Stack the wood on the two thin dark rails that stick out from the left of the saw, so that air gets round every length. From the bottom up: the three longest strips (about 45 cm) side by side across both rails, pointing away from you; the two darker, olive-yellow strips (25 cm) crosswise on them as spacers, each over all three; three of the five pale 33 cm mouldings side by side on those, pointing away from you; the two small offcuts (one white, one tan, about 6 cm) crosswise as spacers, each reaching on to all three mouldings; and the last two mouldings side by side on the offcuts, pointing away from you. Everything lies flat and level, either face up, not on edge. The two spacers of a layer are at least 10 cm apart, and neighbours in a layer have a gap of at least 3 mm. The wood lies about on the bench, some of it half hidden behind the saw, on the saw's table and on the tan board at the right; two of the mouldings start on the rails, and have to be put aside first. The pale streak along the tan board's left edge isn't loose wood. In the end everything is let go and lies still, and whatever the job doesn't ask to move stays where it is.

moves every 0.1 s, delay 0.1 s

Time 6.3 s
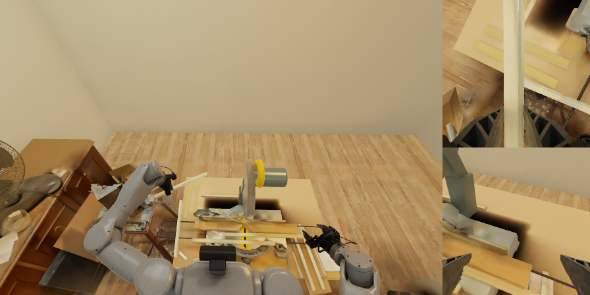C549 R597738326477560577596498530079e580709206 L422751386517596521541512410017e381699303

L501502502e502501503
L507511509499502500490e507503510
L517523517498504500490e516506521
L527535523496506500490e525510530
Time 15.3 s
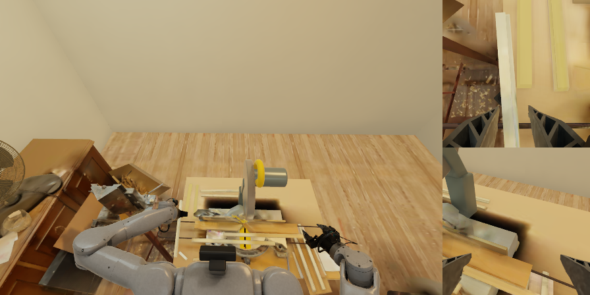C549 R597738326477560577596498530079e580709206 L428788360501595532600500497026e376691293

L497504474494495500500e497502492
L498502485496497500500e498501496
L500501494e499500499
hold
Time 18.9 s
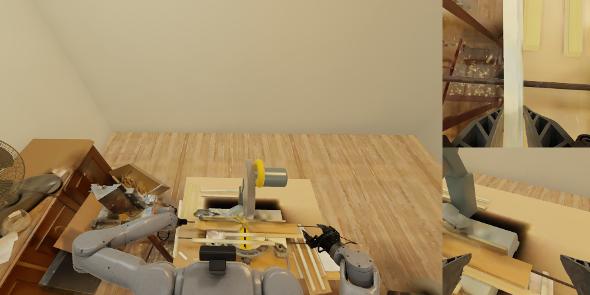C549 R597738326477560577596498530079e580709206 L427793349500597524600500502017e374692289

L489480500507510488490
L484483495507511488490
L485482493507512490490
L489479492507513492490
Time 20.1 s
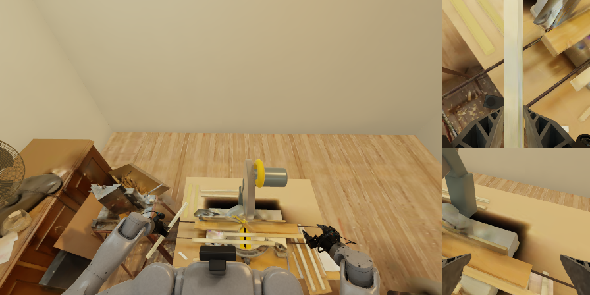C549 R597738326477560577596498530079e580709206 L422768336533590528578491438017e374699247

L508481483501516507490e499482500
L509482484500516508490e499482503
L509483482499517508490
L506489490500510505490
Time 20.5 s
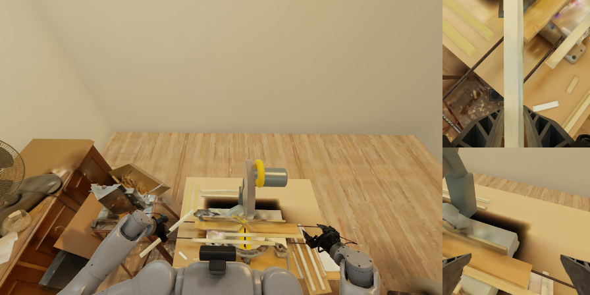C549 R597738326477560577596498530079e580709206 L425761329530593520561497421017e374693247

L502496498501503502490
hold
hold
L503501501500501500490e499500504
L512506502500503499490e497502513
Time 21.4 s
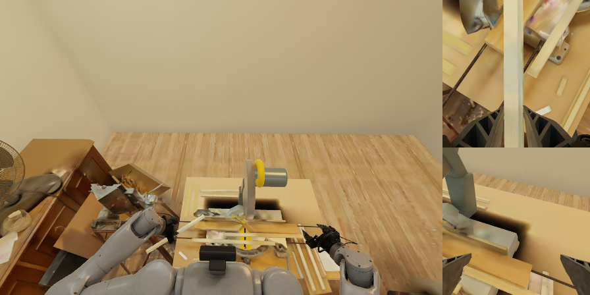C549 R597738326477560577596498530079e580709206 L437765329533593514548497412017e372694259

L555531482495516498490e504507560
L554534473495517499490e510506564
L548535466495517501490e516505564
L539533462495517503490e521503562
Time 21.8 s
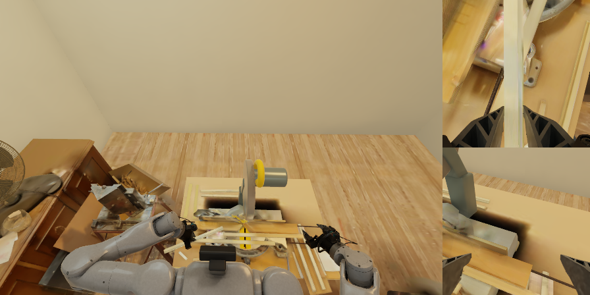C549 R597738326477560577596498530079e580709206 L459779323536593502528491404017e373696282

L531531460496517504490e526503558
L520530461497515506490e528503551
L511526464497513506490e528502543
L505521469498511506490e525501534
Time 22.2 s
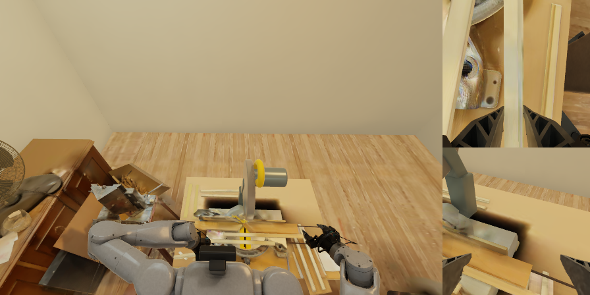C549 R597738326477560577596498530079e580709206 L471791309530595491508488401017e381697304

L501515478499508505490e520500525
L499509487499506503490e513499514
L499503495e505499506
hold
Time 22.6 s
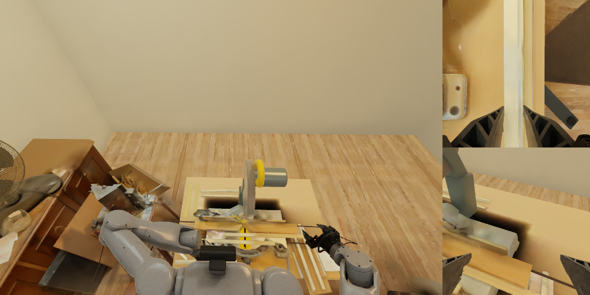C549 R597738326477560577596498530079e580709206 L472796301524596486498486401017e388698314

hold
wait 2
L500502500501499500490
L500504500
L500504498
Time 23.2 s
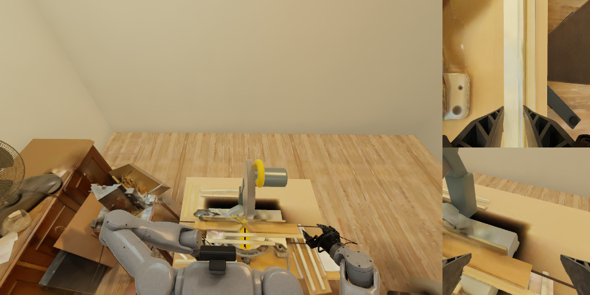C549 R597738326477560577596498530079e580709206 L472797302523596487498487401017e388698314

L500504500501500500490e508492508
L500504501e510490510
L499503501502500501490
L500503501
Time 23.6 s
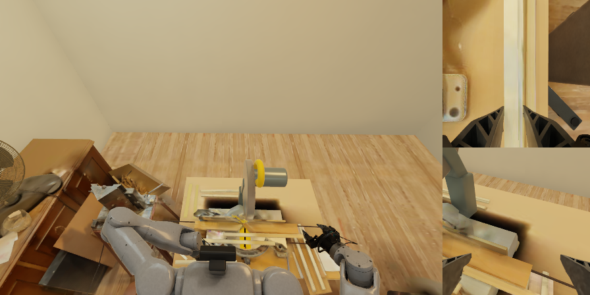C549 R597738326477560577596498530079e580709206 L472798302524597489499489401017e390696316

L500504498
L500504499501499500490e508493507
L501504500e509492509
L499503500
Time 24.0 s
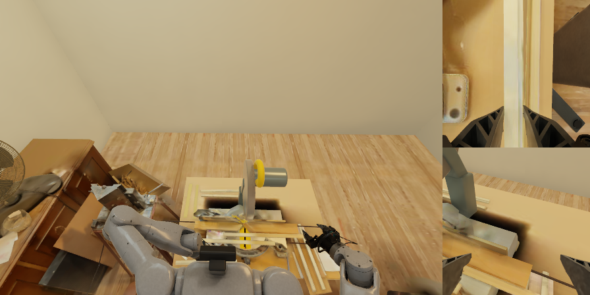C549 R597738326477560577596498530079e580709206 L472800302524597490500490400017e392696318

L500503501501500500490
L500504501
L500504500502499500490e507497506
L500505500e508496507
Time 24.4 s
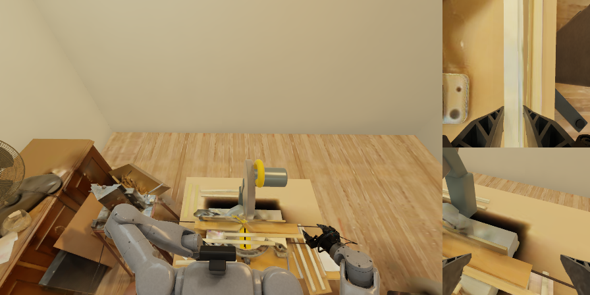C549 R597738326477560577596498530079e580709206 L472801302524597492500492400017e393695319

L500504499
L500504500501500500490
L500503500
L500504500
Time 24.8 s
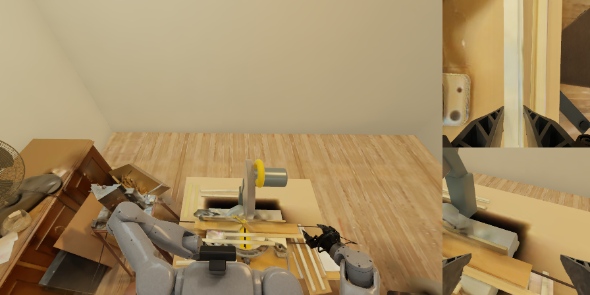C549 R597738326477560577596498530079e580709206 L472803302523597494501494400017e395695321

L501504500501499500490
L500504500
L500504499501499500490e506498505
L501504500e507498506
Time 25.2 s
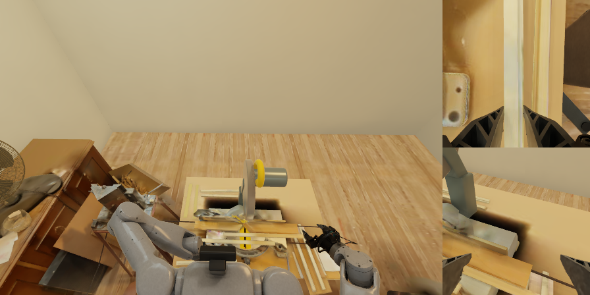C549 R597738326477560577596498530079e580709206 L472804303524597495502495400017e396696322

L500503500
L500503500501500500490
L500504500
L500505499501499500490
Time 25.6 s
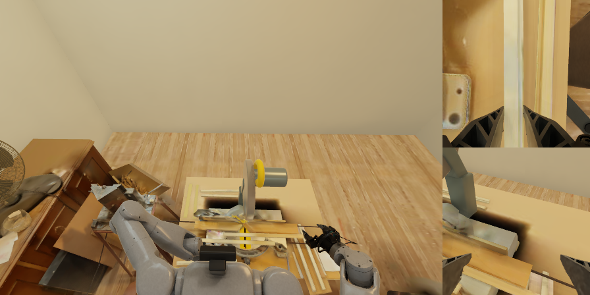C549 R597738326477560577596498530079e580709206 L472806303524597497502496400017e398696323

L500505500
L501504499501500500490
L501503500
L500503499
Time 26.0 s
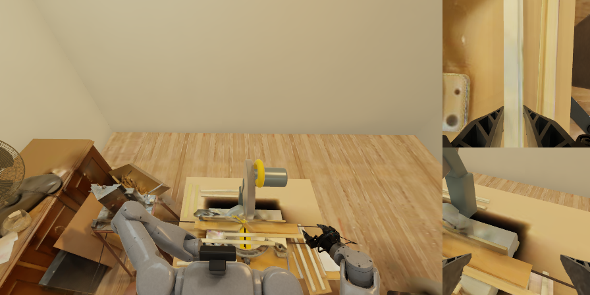C549 R597738326477560577596498530079e580709206 L472807303523597499502498400017e398697323

L500504500501499499490
L500505500
L500505499
L500504500
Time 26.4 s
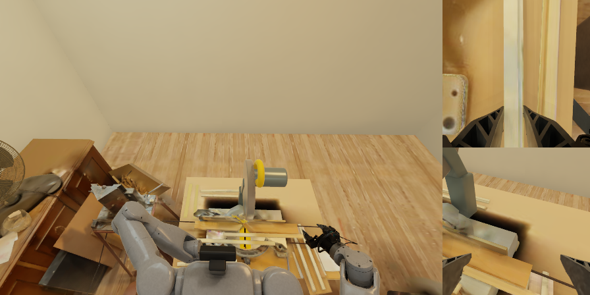C549 R597738326477560577596498530079e580709206 L473809303524597500503499400017e398698323

L500503500
L500502500
hold
hold
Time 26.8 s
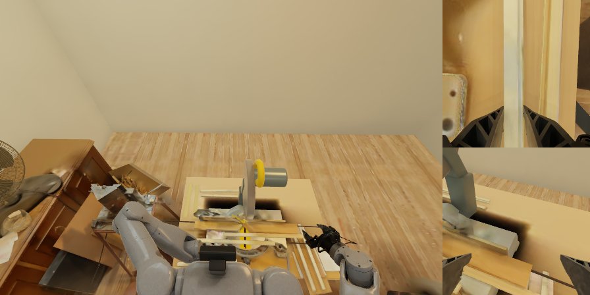C549 R597738326477560577596498530079e580709206 L473810303524597500503499400017e399699324

hold
L500501500501500500514
L500500500501500500508
L500500499500500500505
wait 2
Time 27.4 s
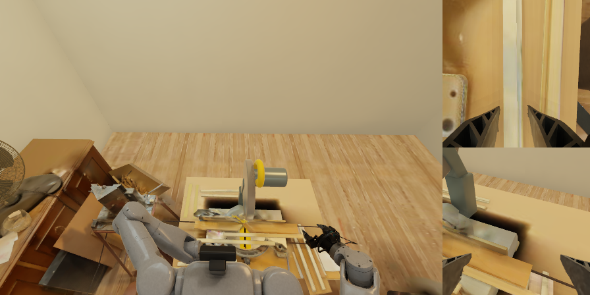C549 R597738326477560577596498530079e580709206 L473810303524597501503500400025e398699324

hold
L500491499
L500483499
L505472497496503500500
L508465494493506500500
L507477500497504499500
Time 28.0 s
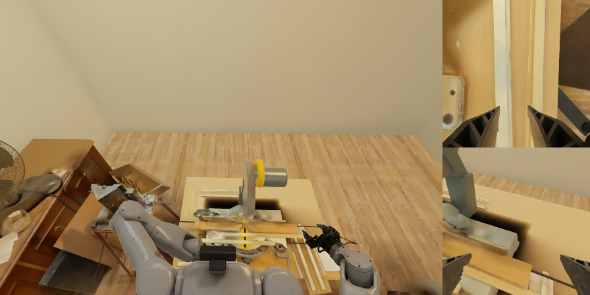C549 R597738326477560577596498530079e580709206 L473802301524597495500494400024e397695323

L503492503
hold
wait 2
L499507494e504504503
L496521482498501500500e512513509
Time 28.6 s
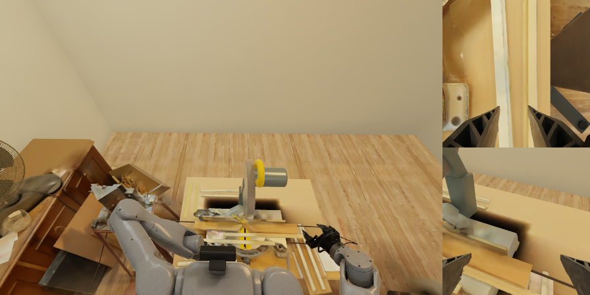C549 R597738326477560577596498530079e580709206 L475799301524597493498494400024e398692323

L494526476497503501500e515516510
L495515485e509510506
L498504495
hold
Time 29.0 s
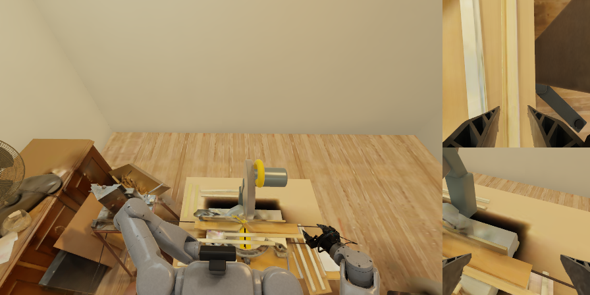C549 R597738326477560577596498530079e580709206 L473805295524597490496491400024e401695326

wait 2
L500502501502499500500
L500504501503499500500
L500504497502500500500
L499504498503500500500
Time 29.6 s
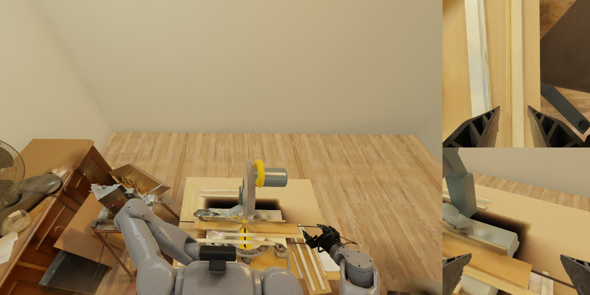C549 R597738326477560577596498530079e580709206 L474806295524597494497494400024e401697326

L499504498503500500500
L499504497
L500504498501500500500
L500504500
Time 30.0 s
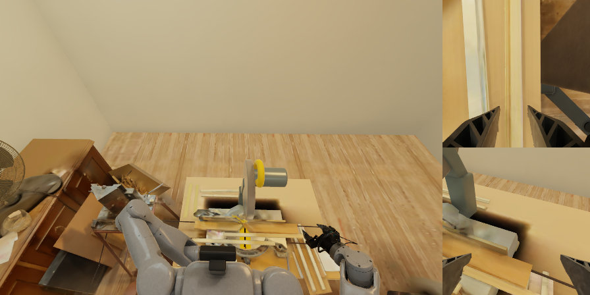C549 R597738326477560577596498530079e580709206 L474808295524597497497498400024e401699326

L499505499501500500500
L499505500
L499504499
L500504499
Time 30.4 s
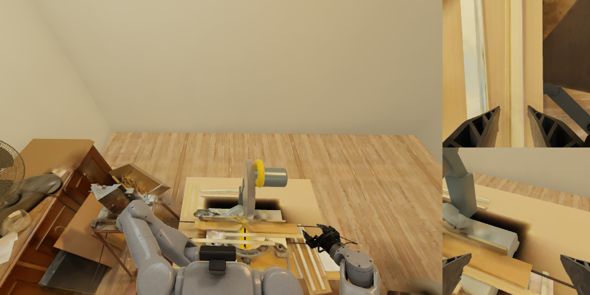C549 R597738326477560577596498530079e580709206 L473809295524597499497499400024e402701326

L500505499
L500505500
L500504500
L500502500
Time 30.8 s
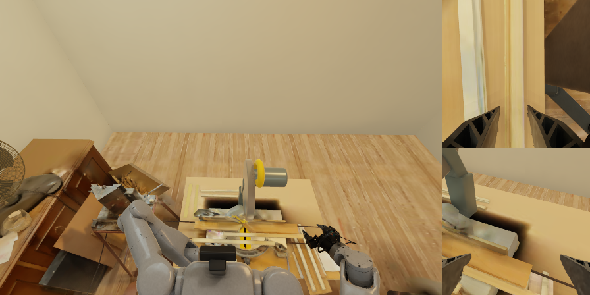C549 R597738326477560577596498530079e580709206 L473811295524597499497499400024e402702326

hold
hold
hold
L500501500501500500476
L500501499501500500476
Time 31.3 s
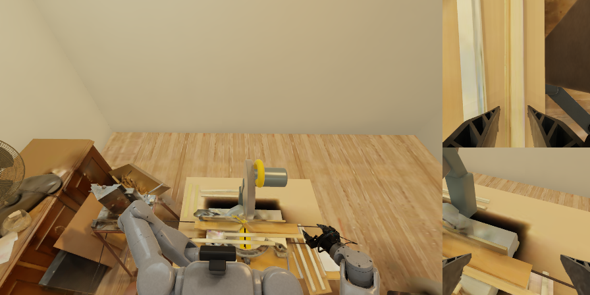C549 R597738326477560577596498530079e580709206 L473811295524597499497500400021e403702326

L500500499500500500484
L499500499500500500484
L499500499500500500484
L500488501
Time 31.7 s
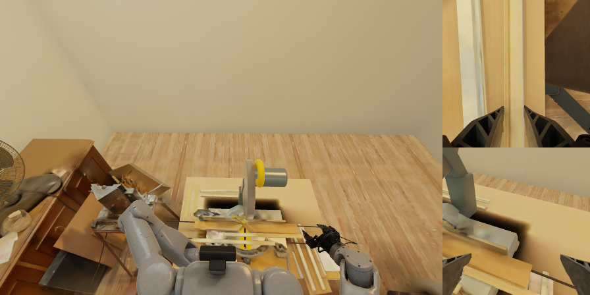C549 R597738326477560577596498530079e580709206 L473811295524597499497500400017e402701326

L500476503
L503464518497498499490
L505458532496496497490
L506456545499494497490
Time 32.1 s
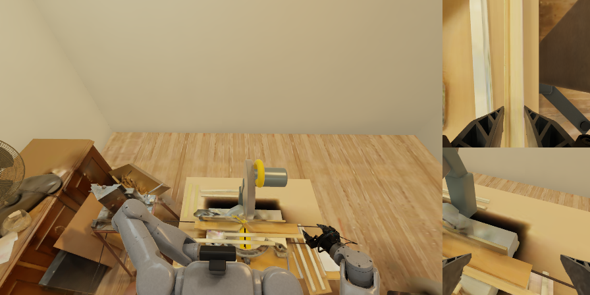C549 R597738326477560577596498530079e580709206 L474801298525597495498495400017e399693323

L504456543498493498490
L503456543499493498490
L501456544500491498490
L500456543501490499490
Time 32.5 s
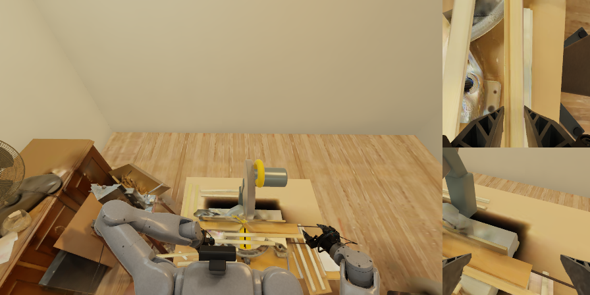C549 R597738326477560577596498530079e580709206 L474784313528596492507490401017e392678315

L499456543501489500490e496470481
L497455542502487500490e498469481
L493456542504486501490
L492457539505484501490
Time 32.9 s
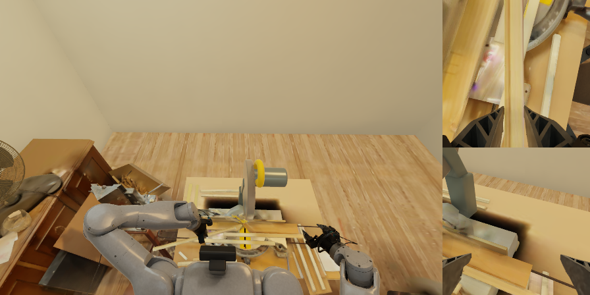C549 R597738326477560577596498530079e580709206 L472766328529596497524490403017e389668307

L492457538506482501490e499476479
L490461534507482500490e501473478
L487465531508483501490
L487469527508483501490
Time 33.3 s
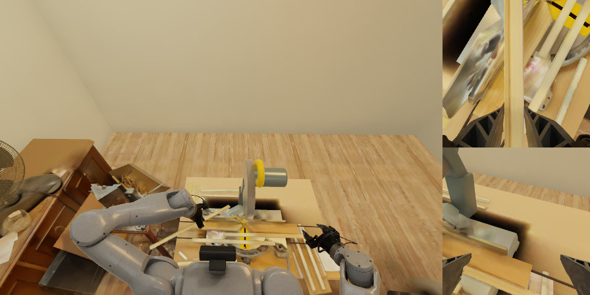C549 R597738326477560577596498530079e580709206 L468751342527596511548497412017e389659299

L487470525508483500490e505477478
L492482514504490500490e506481485
L495493506502497501490
hold
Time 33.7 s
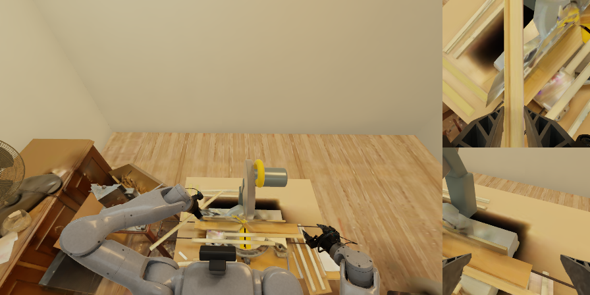C549 R597738326477560577596498530079e580709206 L464742349523594523563504422017e390653292

hold
L493509511500494497490e495508503
L469537536498476492490e484528508
L427579550494456491490e473550509
